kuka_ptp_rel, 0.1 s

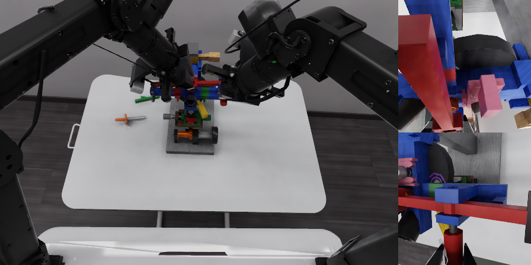R joints 33 95 90 -58 -9 38, 329 -66 264, 27 37 -89, -1 -92 -39, 14. L joints -30 113 110 -63 24 -122, 369 7 257, 8 -54 -84, 100 -1 10, 21. Camera 0 -1 700, 48 -2 -88, 1 -100 3

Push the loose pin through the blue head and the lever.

R: PTP_REL {A1 -0.31, A2 0.30, A3 0.23, A4 0.28, A5 -0.36, A6 -0.06}
R: GRIP(0.0)
L: GRIP(0.0)
